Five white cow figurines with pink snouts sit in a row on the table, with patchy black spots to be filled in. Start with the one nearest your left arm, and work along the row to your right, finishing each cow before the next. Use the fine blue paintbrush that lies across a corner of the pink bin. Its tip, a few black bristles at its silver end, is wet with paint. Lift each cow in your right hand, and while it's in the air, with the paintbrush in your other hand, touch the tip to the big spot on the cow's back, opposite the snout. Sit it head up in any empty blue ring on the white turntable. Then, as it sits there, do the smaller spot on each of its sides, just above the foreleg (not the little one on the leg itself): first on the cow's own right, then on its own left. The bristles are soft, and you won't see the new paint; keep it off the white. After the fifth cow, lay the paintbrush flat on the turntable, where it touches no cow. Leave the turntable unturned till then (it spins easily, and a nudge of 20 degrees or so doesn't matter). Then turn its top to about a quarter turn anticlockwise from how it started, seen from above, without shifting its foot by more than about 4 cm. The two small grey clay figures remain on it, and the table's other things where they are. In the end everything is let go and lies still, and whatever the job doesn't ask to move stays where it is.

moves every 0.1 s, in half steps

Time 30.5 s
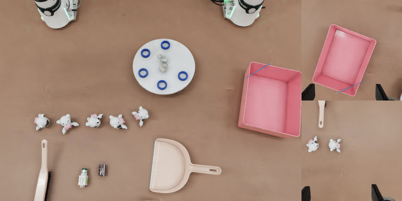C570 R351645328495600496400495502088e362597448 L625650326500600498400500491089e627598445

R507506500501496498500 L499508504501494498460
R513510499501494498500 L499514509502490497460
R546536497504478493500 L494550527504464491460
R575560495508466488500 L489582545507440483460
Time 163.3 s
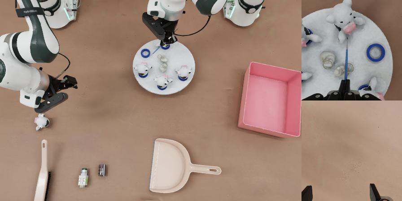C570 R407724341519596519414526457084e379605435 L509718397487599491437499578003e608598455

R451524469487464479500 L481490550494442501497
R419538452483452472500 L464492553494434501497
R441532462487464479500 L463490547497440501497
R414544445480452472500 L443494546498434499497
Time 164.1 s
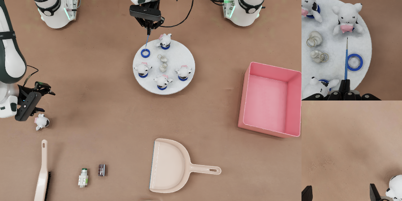C570 R384732332534593513445531422084e372609426 L493716410494597478403499522003e601601451

R446532447482464480500 L425524505504442498497
R421540435475452473500 L401530496502422497497
R404546428470444470500 L380542477501406496497
R385552417463436465500 L358550460498388496497
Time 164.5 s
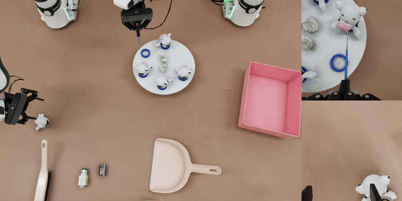C570 R371737325542590509469523408084e367614419 L479719409503597477402498480003e588611442

R396550425469446472500 L366556448501398496497
R420544436475458476500 L383560441501410496497
R465528452484472484500 L427550444503440495497
R497514464491482489500 L464532449502464497497
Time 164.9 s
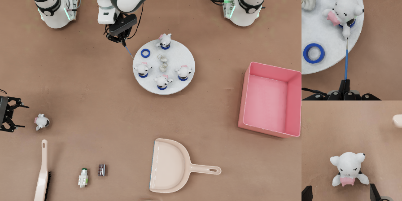C570 R357743319549587506488514402084e359621411 L464729401514597479419499441003e569629436

R514504476496488492500 L492510466504482498497
R517500482497490493500 L506494480501492498497
R512500486497492493500 L512482493
R507502490499494494500 L512482503
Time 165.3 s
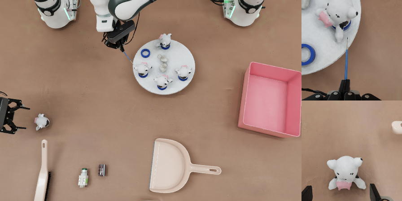C570 R358743317550586507492513401084e359623409 L462731397514597480423498437003e566634435

R504504491 L514484505
R498506492 L513484506
R496504495 L513484506
R494502498 L513484506
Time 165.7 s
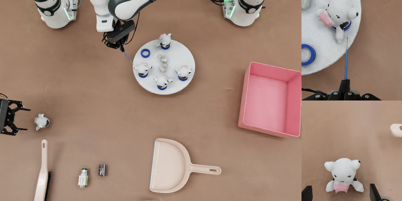C570 R359744316551586508493513401084e359624408 L462731397515597480423499436003e566633435

R496500499 L513486506
R499496502 L510488507
R501496503 L507494507
R501496503 L507500504
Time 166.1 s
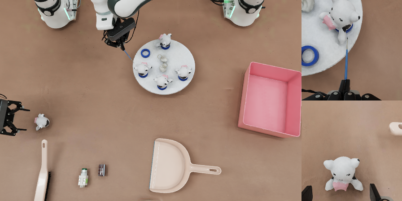C570 R358744316551586508493513401084e359625408 L463728398516597479423499436003e566633435

R502498504 L505504503
R502498504 L506506502
R502498504 L505506503
R502498504 L503504502
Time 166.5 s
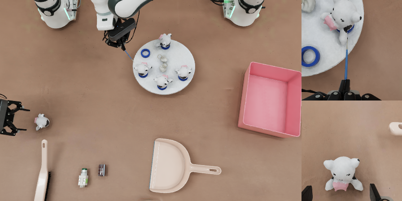C570 R358744316551586508493513401084e359625408 L464729398516597480423500436003e567632435

R502498504
R502498504
R502498504 L496498502
R502498504 L496498502
R502498504 L496500502
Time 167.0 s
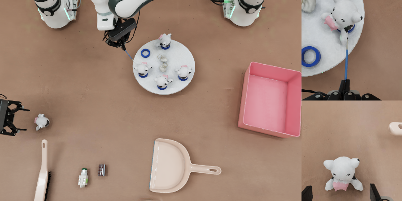C570 R358744316551586508493513401084e359625408 L464729398516597480423500436003e567632435

R502498504
R502498504
R502498504
R501498503
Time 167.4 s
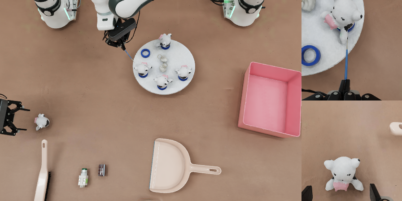C570 R358744316551586508493513401084e359624408 L464729398516597481423500437003e567632435

hold
hold
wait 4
L502502494
L507504490
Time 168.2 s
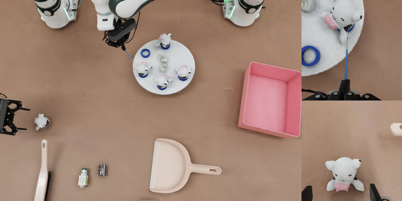C570 R359743316551585508493513401084e359624408 L464729398516597481423500437003e567632434

L513508480
L521510473
L518508476
L515504486
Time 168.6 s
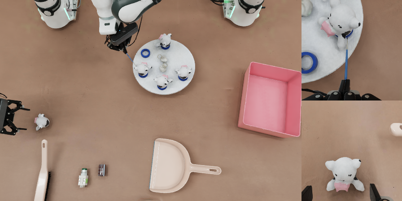C570 R359743316551585508493513401084e359624408 L466731394516597481423500436003e568632433

L508498496
L503496502
L502494504
L502496504
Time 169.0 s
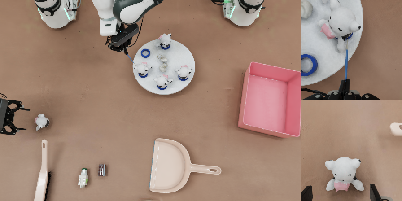C570 R358743316551586507493513401084e359624408 L466731393516597481423500436003e568632433

L501496503
hold
hold
hold
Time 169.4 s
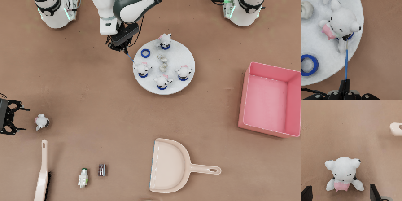C570 R358743316551586507493513401084e359624408 L467730394516597481423500437003e569631433

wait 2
L502504497
L506506492
L506506492
L506504492
L504502493
L502500494
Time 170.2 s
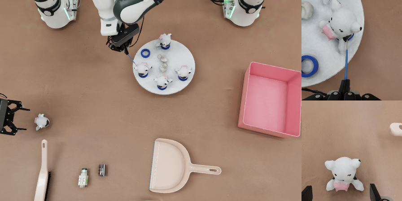C570 R358743316551586507493513401084e359624408 L467731393516597480423500437003e569631433

L502500494
L502500494
L502500494
L502500497
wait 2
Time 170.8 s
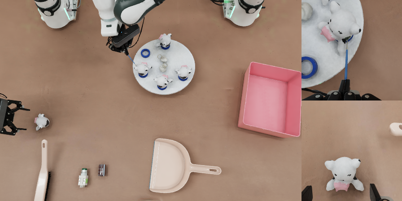C570 R358743316551586507493513401084e359624408 L467731393516597480423500436003e569631433

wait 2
R506510502 L494496508
R512518501 L487492515
R534552504 L473478533
R553582504 L459464550
R563596504 L461436546
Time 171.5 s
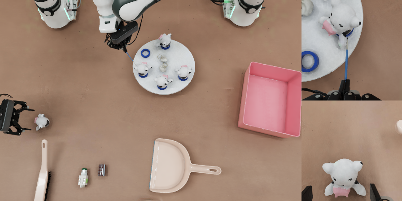C570 R362750317550586508493513401084e361626407 L465729397515597481422499438003e569630434

R564596502 L468414536
R544566499 L483390518499500497497
R525534495 L497376505499504497497
R510508492496500495500 L509388497501514496497
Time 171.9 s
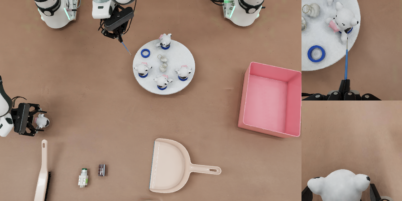C570 R369761319549587509492515401084e363630404 L462713400514597480420499440003e569627438

R505494489494500494500 L521406495501522496497
R505490489494500494500 L534444496501536496497
R506490492494500494500 L547474495499548494497
R506490492494498494460 L568498493498564496497
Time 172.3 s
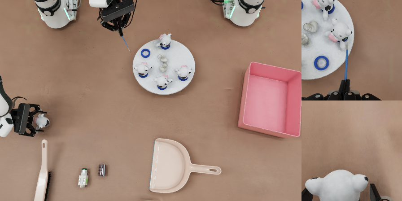C570 R369761318549587508492514401084e363630404 L465703399511597477410500457003e575620440

R504492493496498495460 L583508488495578497497
R502492497498498496460 L601508486492592497497
R504492498498500496460 L615504483488602497497
R504494498499500497460 L625502486486610500497
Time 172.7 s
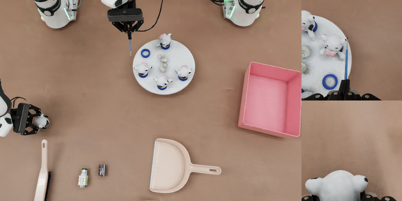C570 R369761318551586507493513401053e363630404 L476705395498596473400499504003e590609442

R504494498499500497460 L627498491486610500497
R503496499500500500460 L602496496488580499497
R503490499 L592492497487574501497
R502492501 L558490503490556500497
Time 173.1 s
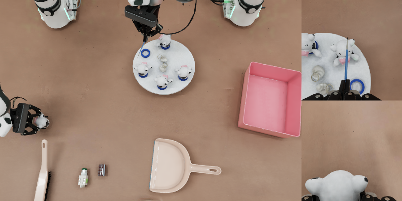C570 R369760317551586507493512401053e362630404 L492706393485595474412499548003e604600452

R499488502 L550490505493562503497
R499492504 L539488502493554503497
R500464507 L540488501492560504497
R500468507 L533486498492548504497
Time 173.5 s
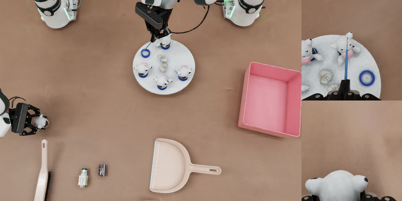C570 R370758316551586505493511401053e362629405 L499707393476595478430498571003e610597459

R500442510 L538484497492554504497
R497454515 L530482499493546503497
R513426531506500502490 L534482496493554503497
R528404548507498504490 L537484499494560506497
